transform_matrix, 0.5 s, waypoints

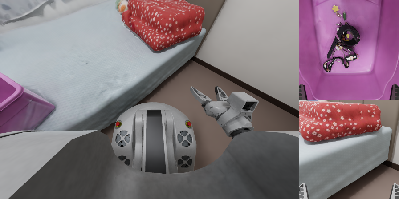R 287 -258 121, 94 0 -34, 0 -100 1, 119. L 192 751 255, 19 38 -91, -89 45 1, 119. Base. Head 0 62. Camera 35 25 482, 46 0 -89, 0 -100 0
right matrix: 0.343 0.003 0.939 0.287 0.009 -1.000 0.000 -0.258 0.939 0.008 -0.343 0.121; gripper: 0.119
left matrix: -0.410 -0.893 0.185 0.192 -0.809 0.450 0.378 0.751 -0.421 0.005 -0.907 0.255; gripper: 0.119
base: 0.000 0.000 0.000
head: 0.000 1.090

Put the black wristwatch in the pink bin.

right matrix: 0.342 0.003 0.940 0.287 0.009 -1.000 0.000 -0.258 0.939 0.008 -0.342 0.121
left matrix: -0.417 -0.886 0.205 0.194 -0.798 0.464 0.383 0.751 -0.434 -0.004 -0.901 0.262; gripper: 0.120
